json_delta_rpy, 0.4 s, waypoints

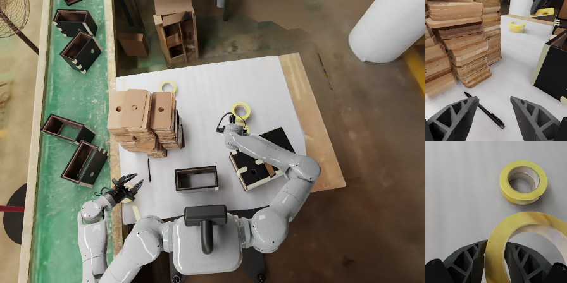R 494 -138 139, 48 -5 -88, -12 -99 -1, 23. L 262 340 121, 64 -61 -46, -68 -73 2, 39. Camera 46 -18 1278, 32 -2 -95, -5 -100 0

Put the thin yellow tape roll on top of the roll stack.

{"right": {"position": {"x": 10.8, "y": -1.1, "z": -1.6}, "rotation": {"roll": -1.0, "pitch": -0.4, "yaw": -2.0}, "grip": 0.00}, "left": {"position": {"x": -31.4, "y": 133.2, "z": -60.1}, "rotation": {"roll": 6.0, "pitch": 4.5, "yaw": 13.0}}}
